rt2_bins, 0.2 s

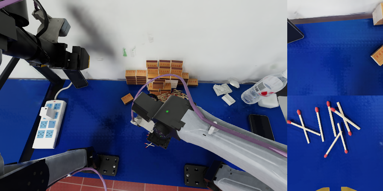R 123 -26 95, 1 7 -100, 92 -38 -2, 4. L 277 270 303, 47 -2 -88, -3 -100 0, 93. Camera 19 -5 628, 44 9 -89, 11 -99 -5

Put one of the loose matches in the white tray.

0 126 133 120 126 129 137 248 128 128 128 128 128 128 0
